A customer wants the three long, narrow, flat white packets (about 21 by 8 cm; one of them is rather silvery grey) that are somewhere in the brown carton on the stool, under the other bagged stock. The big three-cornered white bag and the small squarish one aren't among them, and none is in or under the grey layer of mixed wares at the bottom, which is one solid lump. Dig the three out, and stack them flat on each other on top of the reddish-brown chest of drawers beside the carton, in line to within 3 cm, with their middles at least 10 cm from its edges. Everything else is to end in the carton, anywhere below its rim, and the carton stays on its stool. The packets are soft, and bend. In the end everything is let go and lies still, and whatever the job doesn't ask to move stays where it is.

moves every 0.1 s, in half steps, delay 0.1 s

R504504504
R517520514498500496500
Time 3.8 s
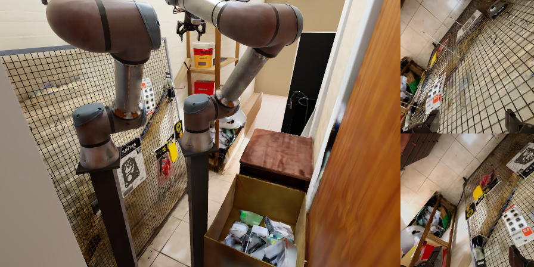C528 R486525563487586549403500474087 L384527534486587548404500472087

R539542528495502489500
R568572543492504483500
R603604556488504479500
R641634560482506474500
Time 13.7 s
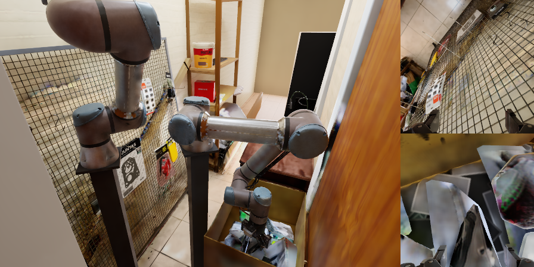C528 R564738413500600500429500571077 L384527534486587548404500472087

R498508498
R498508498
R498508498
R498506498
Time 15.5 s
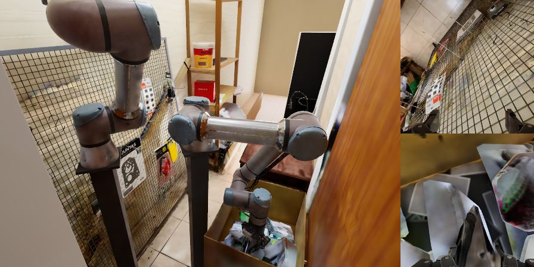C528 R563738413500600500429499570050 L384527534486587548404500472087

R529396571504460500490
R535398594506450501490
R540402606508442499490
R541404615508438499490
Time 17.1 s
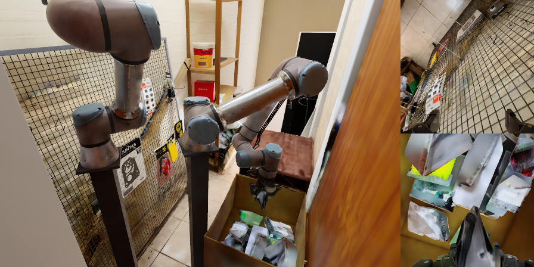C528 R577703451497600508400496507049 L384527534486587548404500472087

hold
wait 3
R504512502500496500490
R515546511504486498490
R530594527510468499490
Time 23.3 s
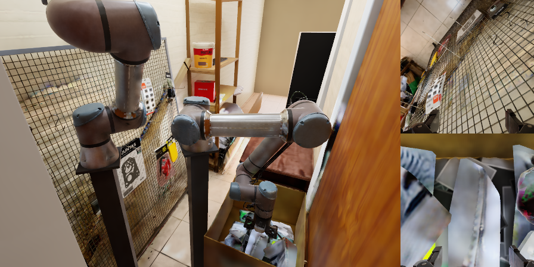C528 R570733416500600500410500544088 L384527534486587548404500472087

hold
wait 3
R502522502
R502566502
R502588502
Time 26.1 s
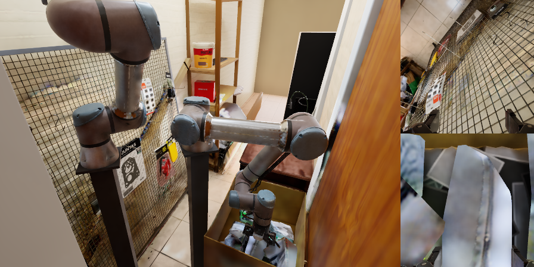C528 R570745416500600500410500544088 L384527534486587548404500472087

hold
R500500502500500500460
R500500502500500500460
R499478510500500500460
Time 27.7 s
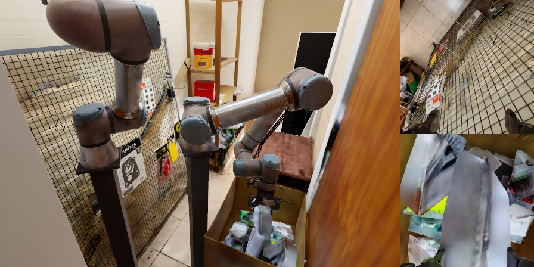C528 R575705435500600500401500510077 L384527534486587548404500472087

R528366583500434500490
R528366583500434500490
R526366583500434500490
R526368585500434500490
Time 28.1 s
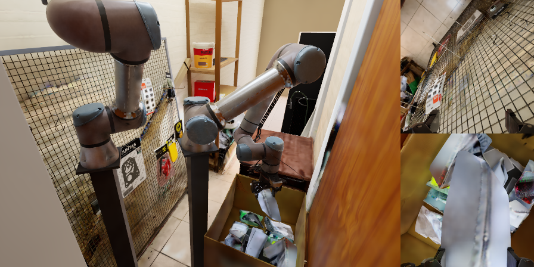C528 R579689445499600500401499483077 L384527534486587548404500472087

R528370585500434500490
R529372595500436500490
R530372603500436500490
R533376618500436500490
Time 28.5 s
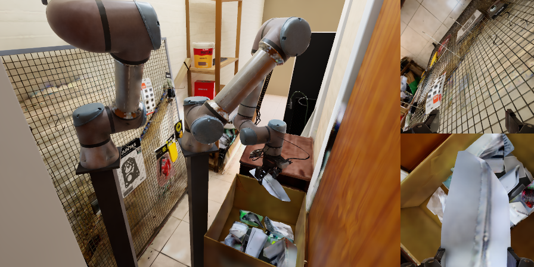C528 R583674456499600500410499457077 L384527534486587548404500472087

R534380628500436500490
R537382636500436500490
R530410607500452498490
R530412609500452498490
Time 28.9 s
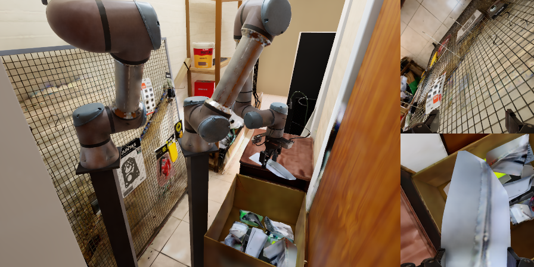C528 R588660471499600499424499435077 L384527534486587548404500472087

R529410613500452498490
R534402624500446500490
R537394634500442500490
R539390640500440500490
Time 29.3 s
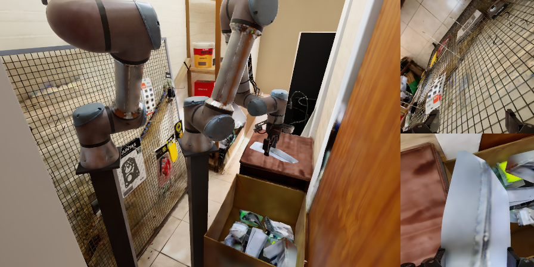C528 R591649485500600499439499421077 L384527534486587548404500472087

R530414609500454500490
R521440574500468500490
R510464543500482500490
R506480521500490500490
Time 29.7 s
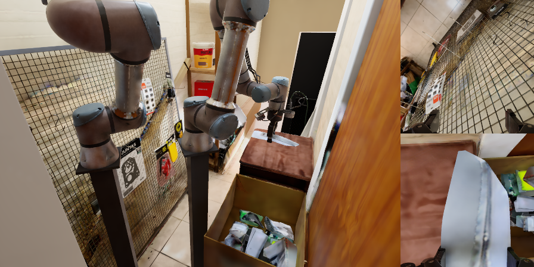C528 R595640497500600499455499411077 L384527534486587548404500472087

R503488510
R502492504
R502496502
hold
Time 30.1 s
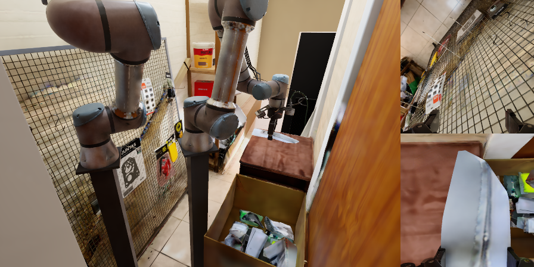C528 R595639499500600499457499410077 L384527534486587548404500472087

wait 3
R505510507
R521536528
R541574556
R558620588
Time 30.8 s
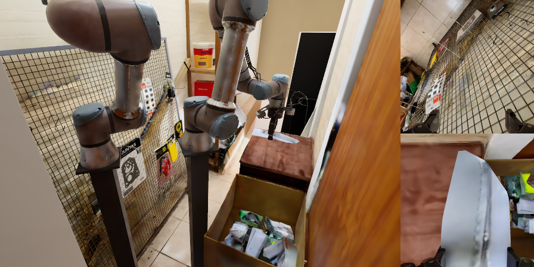C528 R597641500500600499457499410077 L384527534486587548404500472087

R566664611
R562700623
R549718617
R534712602
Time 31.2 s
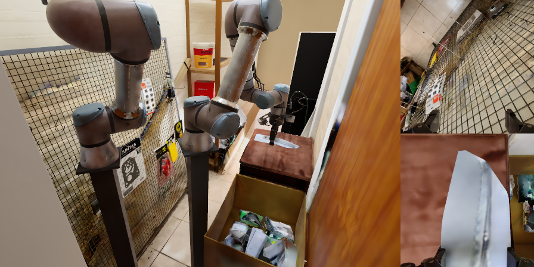C528 R605660514500600499457499410077 L384527534486587548404500472087

R519674576
R507620549
R501574526
R501540514
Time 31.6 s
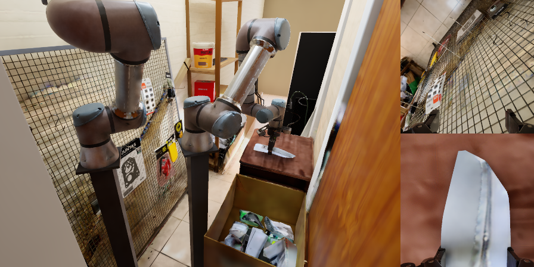C528 R607679522500600499457499410077 L384527534486587548404500472087

R499520506
R500510504
R498506502
hold
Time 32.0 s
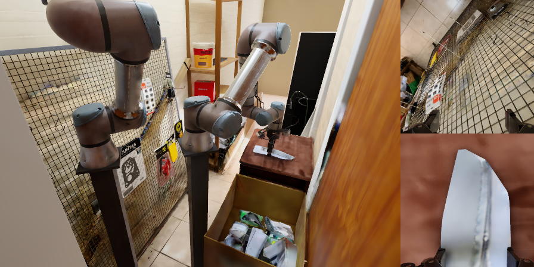C528 R607682523500600499457499410077 L384527534486587548404500472087

hold
hold
R500500500500500500514
R500500498500500500511
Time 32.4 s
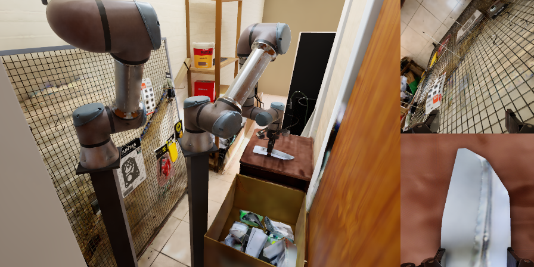C528 R607682523500600499457499410077 L384527534486587548404500472087

R500500498500500500511
R500500498500500500511
R495460493500502500510
R491420487
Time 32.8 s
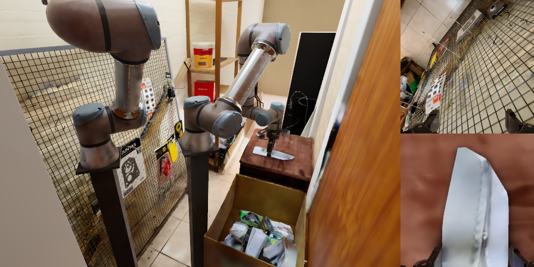C528 R607682523500600499457499410087 L384527534486587548404500472087

R472396461500508500500
R454386439500514500500
R438388418500518500500
R425394404500522500500
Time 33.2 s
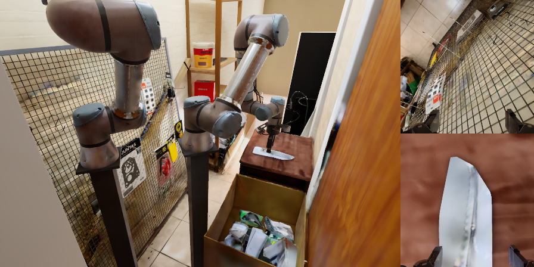C528 R603670518500600499453499412087 L384527534486587548404500472087

R419396398500524500500
R416398393500524500500
R416400393500524500500
R414402391500524500500
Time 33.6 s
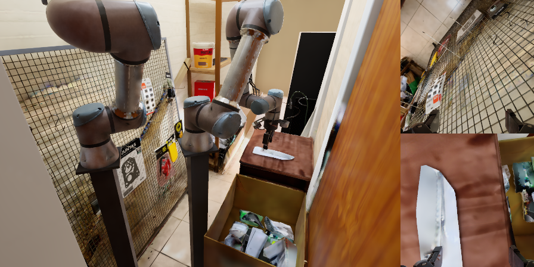C528 R594657506500600499445499416087 L384527534486587548404500472087

R434426417500518500500
R455450443500512500500
R473472467500508500500
R488486483
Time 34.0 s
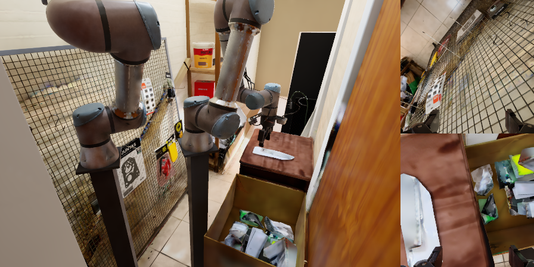C528 R586649497500600499439499421087 L384527534486587548404500472087

R493494491
R496496496
hold
hold
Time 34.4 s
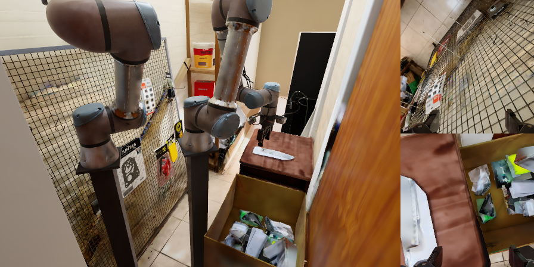C528 R586648496500600499438499421087 L384527534486587548404500472087

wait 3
R504506498500502500500
R515518487500510500500
R531536471500522500500
R549560447502536500500
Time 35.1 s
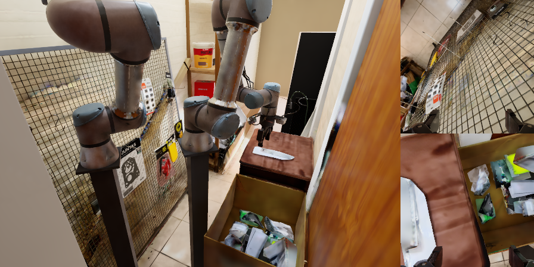C528 R586649495500600499436499423087 L384527534486587548404500472087

R564588420502552500500
R573616391500566500500
R574644358500578500500
R565672329500588500500
